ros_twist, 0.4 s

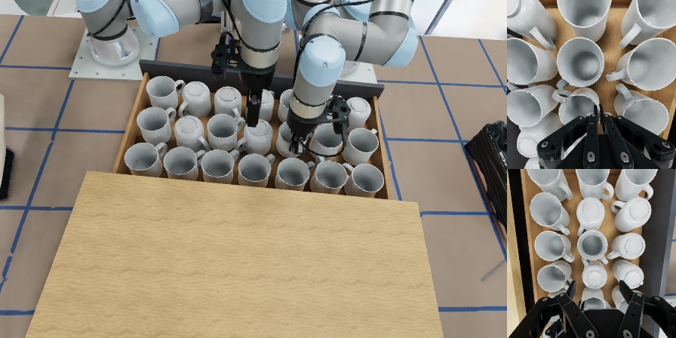R 357 64 162, 0 -1 -100, -100 9 0, 87. L 408 174 90, -6 1 -100, 100 -4 -6, 8. Camera 878 14 795, -49 7 -87, 2 100 7

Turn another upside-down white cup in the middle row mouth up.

right_twist: {linear: {x: 0.000, y: 0.000, z: -0.001}, angular: {x: -0.01, y: 0.00, z: 0.00}}
right_gripper: {position: 0.088}
left_twist: {linear: {x: 0.000, y: 0.000, z: 0.005}, angular: {x: 0.00, y: 0.00, z: 0.00}}
left_gripper: {position: 0.023}
